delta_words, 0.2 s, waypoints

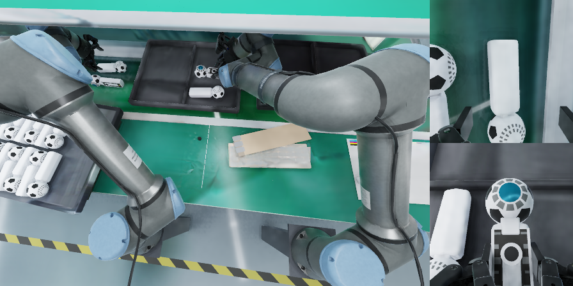R -39 691 628, -62 78 8, 11 -1 99, 43. L -598 678 722, 5 92 40, 10 -40 91, 88. Camera 760, -5 93 37, 100 5 0

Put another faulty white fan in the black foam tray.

R down 16 tipaway 2 tipright 1 close 40 L right 0 close 1
